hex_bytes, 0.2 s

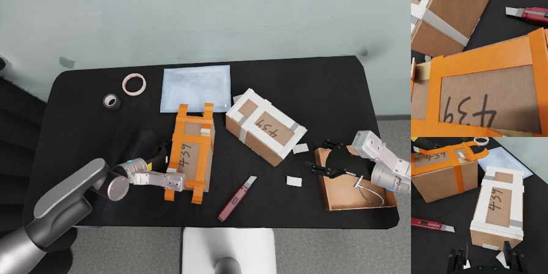R 233 642 136, -70 57 42, 51 0 86, 53. L -181 792 175, 49 77 41, -8 51 -86, 69. Camera 863, -8 96 29, 100 8 0

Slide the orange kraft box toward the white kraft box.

8008008008008008003F27CF7C17837FA806800002
